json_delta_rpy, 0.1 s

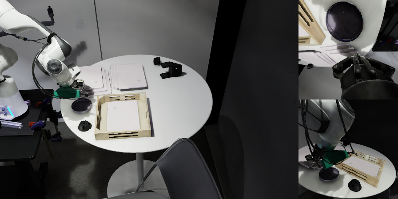R 398 -9 76, 0 56 -83, -100 -1 0, 7. Camera 828 -1202 1006, 0 76 -65, 100 0 0

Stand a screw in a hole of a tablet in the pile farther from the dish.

{"arm": {"position": {"x": 2.8, "y": -4.4, "z": -1.2}, "rotation": {"roll": -3.2, "pitch": -0.3, "yaw": 2.3}}}
